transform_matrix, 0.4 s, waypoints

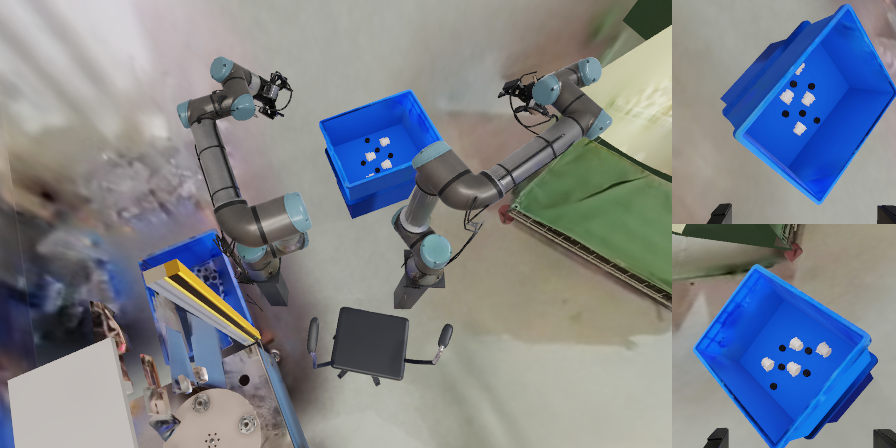R -475 -221 1049, -28 53 -80, 80 -33 -50, 88. L -474 573 1075, -36 -37 -86, -31 -82 48, 88. Camera 512 -14 2193, -41 -1 -91, -3 100 0
right matrix: 0.532 0.799 -0.281 -0.475 0.779 -0.332 0.531 -0.221 0.331 -0.502 -0.799 1.049; gripper: 0.088
left matrix: 0.879 -0.312 -0.361 -0.474 -0.442 -0.820 -0.365 0.573 -0.182 0.480 -0.858 1.075; gripper: 0.088

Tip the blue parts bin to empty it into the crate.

right matrix: 0.533 0.798 -0.280 -0.480 0.778 -0.332 0.533 -0.215 0.333 -0.502 -0.798 1.038; gripper: 0.070
left matrix: 0.879 -0.311 -0.361 -0.487 -0.441 -0.819 -0.367 0.568 -0.182 0.482 -0.857 1.063; gripper: 0.070
